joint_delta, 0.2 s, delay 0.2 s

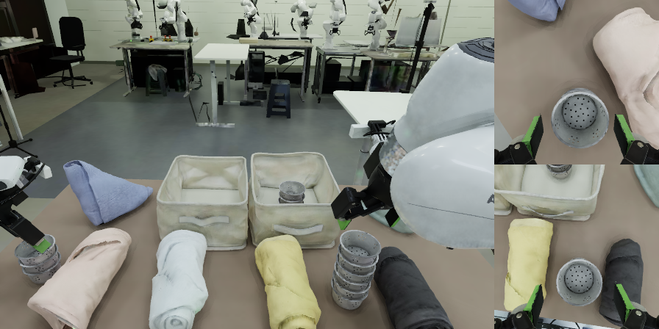R joints 13 -51 18 -159 9 132 14, 344 -228 205, 41 7 -91, 17 -99 0, 87. L joints -9 -37 22 -165 2 145 39, 384 441 97, 29 -17 -94, -50 -86 0, 86. Camera -103 -22 562, 88 2 -48, 3 -100 2

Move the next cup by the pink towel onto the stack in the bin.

L495511508490498524507501
